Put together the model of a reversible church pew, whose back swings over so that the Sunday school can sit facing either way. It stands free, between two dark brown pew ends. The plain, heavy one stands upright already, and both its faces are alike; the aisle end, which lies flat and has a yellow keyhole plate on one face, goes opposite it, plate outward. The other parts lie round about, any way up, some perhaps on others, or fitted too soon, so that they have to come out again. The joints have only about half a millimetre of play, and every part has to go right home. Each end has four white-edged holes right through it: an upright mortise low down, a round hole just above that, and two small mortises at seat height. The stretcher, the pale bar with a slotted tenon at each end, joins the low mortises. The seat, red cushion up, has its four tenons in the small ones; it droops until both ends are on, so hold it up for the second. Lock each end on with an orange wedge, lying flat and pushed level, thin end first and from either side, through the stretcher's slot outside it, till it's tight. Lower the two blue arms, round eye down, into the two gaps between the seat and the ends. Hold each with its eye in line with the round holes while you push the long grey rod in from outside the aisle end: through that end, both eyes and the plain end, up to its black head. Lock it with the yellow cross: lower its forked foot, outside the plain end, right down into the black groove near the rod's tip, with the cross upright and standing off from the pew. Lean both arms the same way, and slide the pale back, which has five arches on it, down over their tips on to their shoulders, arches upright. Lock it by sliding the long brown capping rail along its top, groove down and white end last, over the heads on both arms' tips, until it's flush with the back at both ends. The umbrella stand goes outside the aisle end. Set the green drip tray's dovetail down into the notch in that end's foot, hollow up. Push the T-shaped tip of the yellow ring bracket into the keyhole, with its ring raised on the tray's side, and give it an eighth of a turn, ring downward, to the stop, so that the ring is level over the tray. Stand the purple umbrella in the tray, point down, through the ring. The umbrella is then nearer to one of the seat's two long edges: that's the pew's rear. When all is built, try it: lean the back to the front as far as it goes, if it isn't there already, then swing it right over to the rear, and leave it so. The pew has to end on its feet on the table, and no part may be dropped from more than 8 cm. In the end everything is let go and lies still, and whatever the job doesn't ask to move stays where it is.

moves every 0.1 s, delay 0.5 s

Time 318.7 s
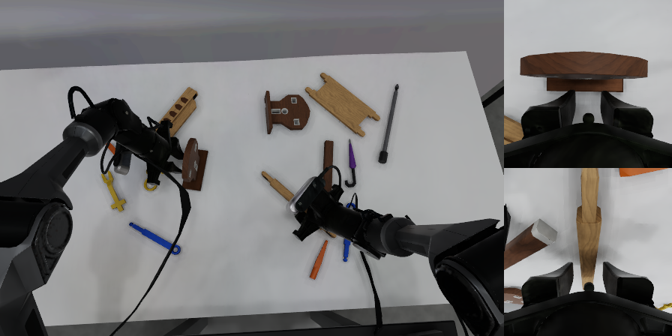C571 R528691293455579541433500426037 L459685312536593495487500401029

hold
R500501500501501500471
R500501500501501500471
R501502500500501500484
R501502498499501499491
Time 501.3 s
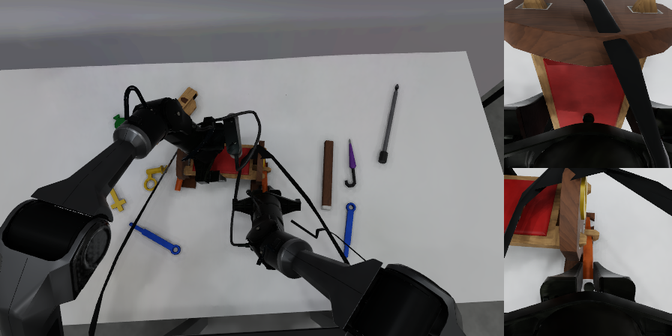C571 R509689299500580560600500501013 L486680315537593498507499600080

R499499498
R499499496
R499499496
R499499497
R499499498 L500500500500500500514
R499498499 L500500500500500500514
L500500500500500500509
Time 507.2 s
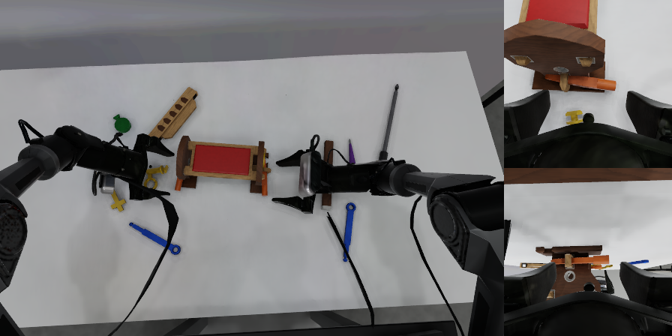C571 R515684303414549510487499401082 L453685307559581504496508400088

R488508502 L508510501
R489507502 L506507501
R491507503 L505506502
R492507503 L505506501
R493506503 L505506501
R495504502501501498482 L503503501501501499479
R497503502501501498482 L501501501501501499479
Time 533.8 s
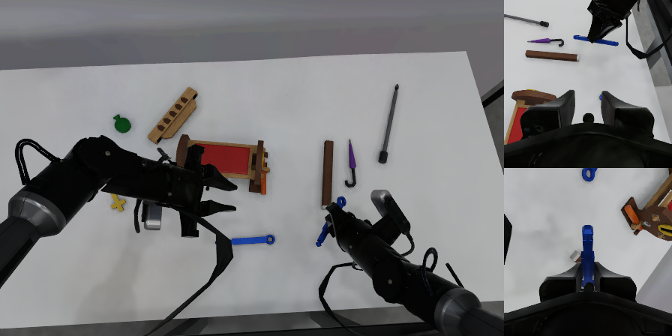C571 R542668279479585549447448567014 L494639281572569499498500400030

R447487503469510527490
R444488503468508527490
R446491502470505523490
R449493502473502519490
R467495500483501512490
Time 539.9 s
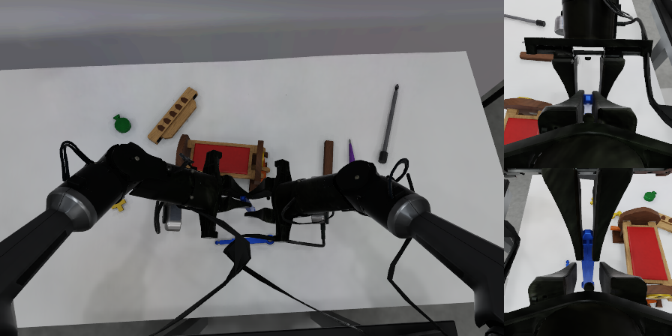C571 R500656282429571502503501600028 L500646282573569498498500400008

R512489499
R523478498
R534471500512498496500
R540471501523496491500
R546483505532494484500
R552494512536494480500
R558507517536494475500
R561513520534493471500
R562519522531492468505
R563523523529490465505
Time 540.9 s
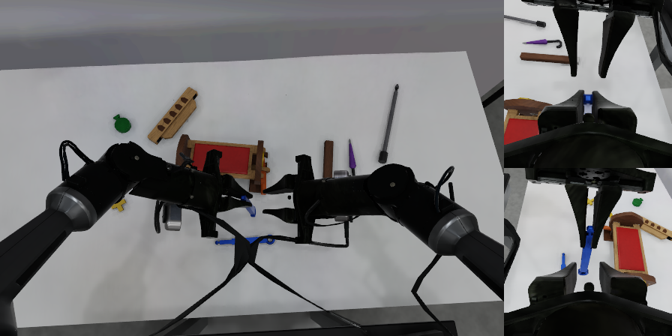C571 R510646283431572511501486599028 L500646282573569498498500400008

R564527524525489463505
R564529525521488461500
R563534526517487459500
R562538526513486457500
R561542527509484457500
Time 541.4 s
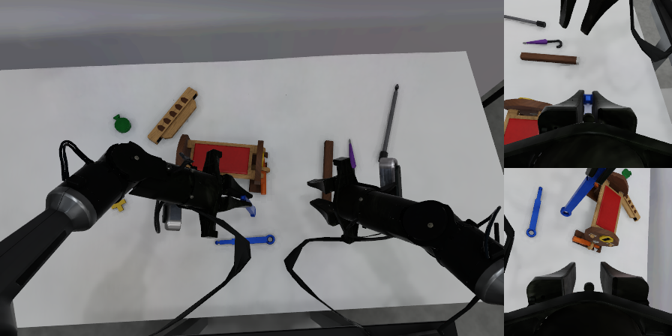C571 R535651290457579544476444579033 L500646282573569498498500400008

R560542529507483457500
R557545532504482458500
R553545535503481458500
R542541538503482463500
R533537537503483468500
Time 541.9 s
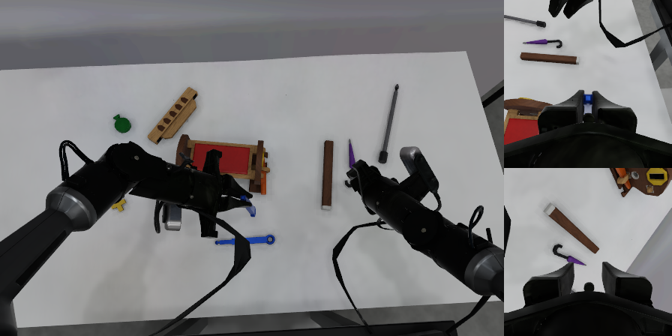C571 R558663299488580558438448559035 L500646282573569499498500400008

R519522526503488480500
R509509516503493490500
R503501509502496496500
R501500507502498498500
R501500506
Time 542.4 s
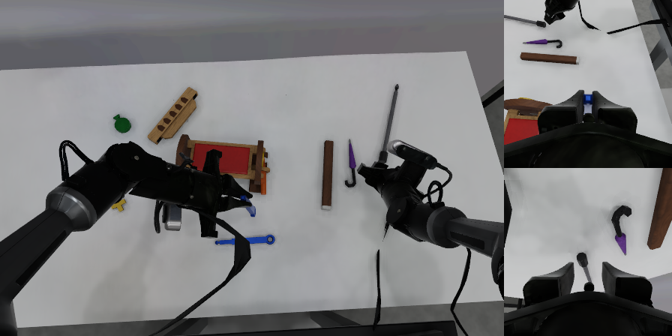C571 R579682311517576562409489539035 L500646282573569498498500400009

R501500505
R501500504
R501500502
hold
hold
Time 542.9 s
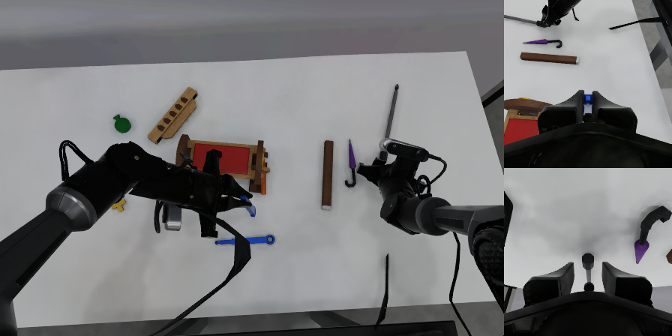C571 R582686316521573565405499532035 L500646282573569498498500400009

hold
hold
R501506505
R503510508
R503511510
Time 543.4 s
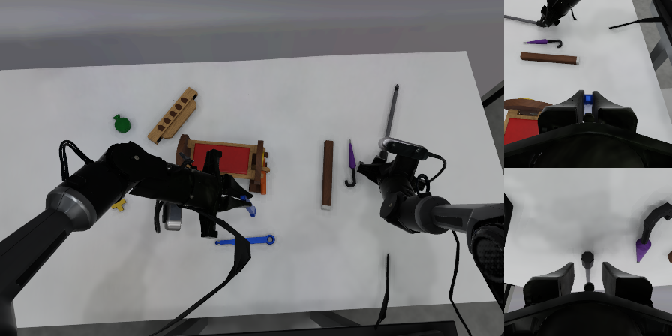C571 R582686317521572566405500530035 L500646282573569498498500400009

R503509509
R502505506
R501504504
R501505504
R502506506
R502506506
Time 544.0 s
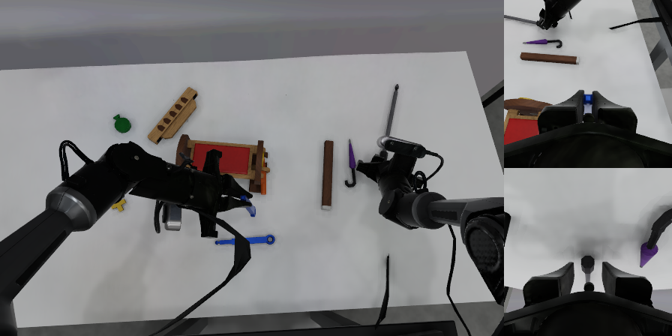C571 R583690319521572566405500530035 L500646282573569498498500400009

R502506506
R501504504
R500501502
hold
hold
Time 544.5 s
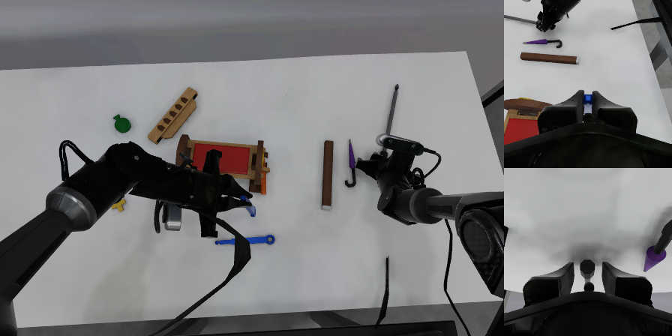C571 R583692321521572566405500530035 L500646282573569498498500400009

R500500500500500501473
R500500500500500501473
R500500500500500501486
R499500500500500501491
R499500500500500500491
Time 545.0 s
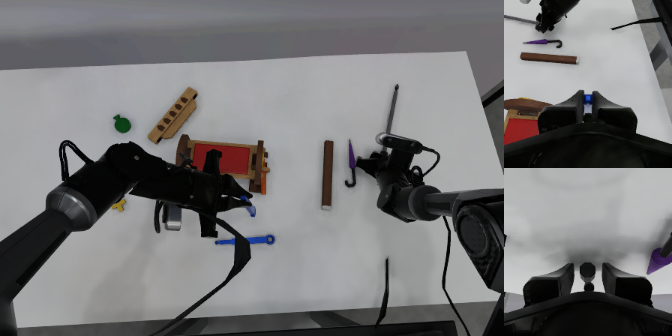C571 R584693322521572566405500530035 L500646282573569498498500400009

R500500499499500500491
hold
hold
hold
hold
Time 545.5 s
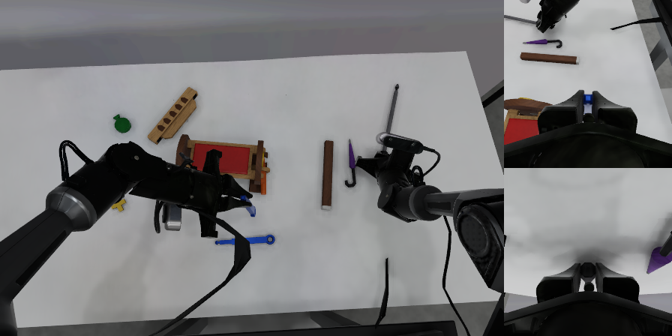C571 R584693323521572566405500530018 L500646282573569498498500400009

R499488499500498499490 L499489512510500501492
R499476499500495498490 L499478525519500501492
R497472496501483492490 L500480544525499503492
R497473495503472487490 L501488558528499505492
R494480491504463484490 L503506553522499507492
R490483491505459484490 L507522542516501508492
R486485491506458486490 L506524523508501506492
R484486490507457488490 L504517510504501504492
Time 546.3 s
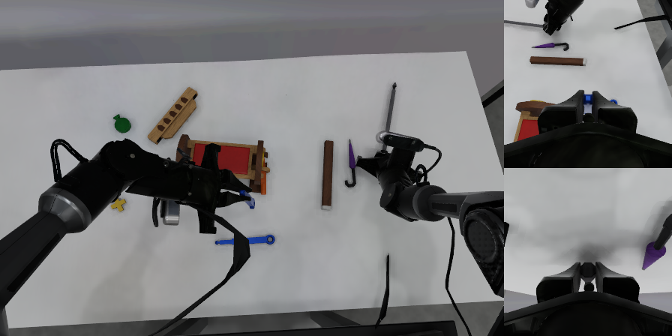C571 R583688322518572567403502524018 L500641287572569507497514401009

R482487489509456490490 L502508505
R480489487509456491490 L502505504
R478491487510456493490 L502505503
R477493485510456494490 L502506503
R476496486511456494490 L502505502
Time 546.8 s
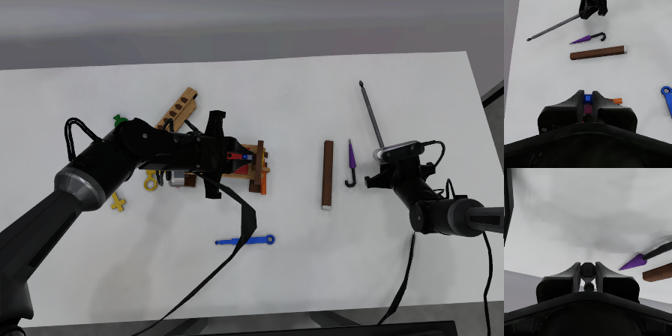C571 R581684317493569572407521471018 L500644302567571521494533406009

R476499487511456495490 L501503501
R476502489510456495490
R476504489510457494490
R474504492507467496490
R472504493504477499490
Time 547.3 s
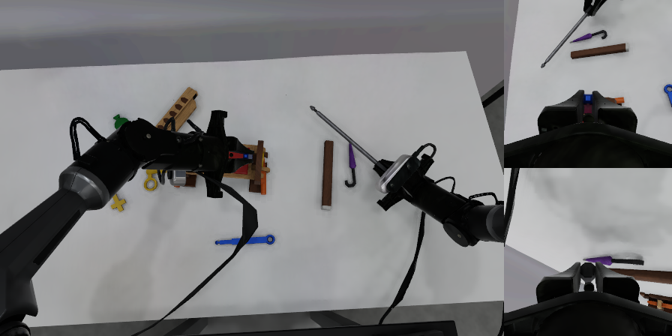C571 R574682312458564564442536427018 L501645303566572522494534406009

R479502496502488501490
R484500496501494502490
R490499497500497503490
R493499497499498503490
R493498497499499503490
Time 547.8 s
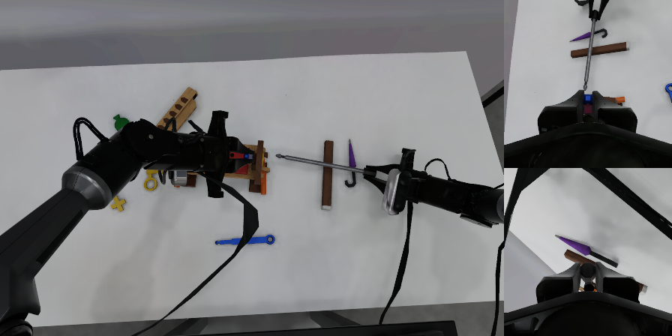C571 R567683309436563544489549414018 L501645303566572522494535406009

R493498497499499504490
R494499497499499503490
R496500497
R498500498
hold
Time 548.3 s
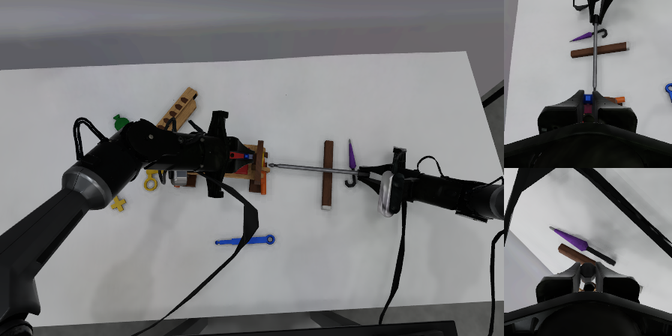C571 R565684309434563542493550414018 L501645303566572522494535406009

hold
hold
L503501500
L507502499
L508505499
